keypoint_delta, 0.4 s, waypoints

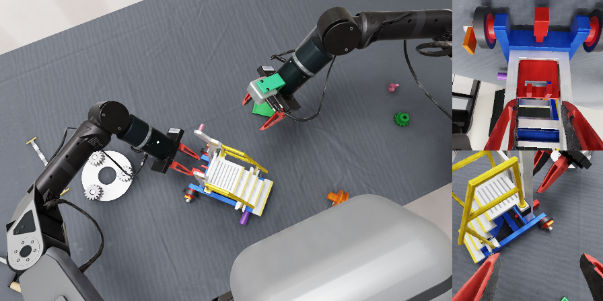R 68 701 255, -59 70 -40, -54 3 84, 65. L -84 809 161, 65 71 -27, 37 1 93, 31. Camera 923, 0 97 23, 100 0 0

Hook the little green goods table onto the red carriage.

R496527577591549530539536493 L498498501497500496501500505
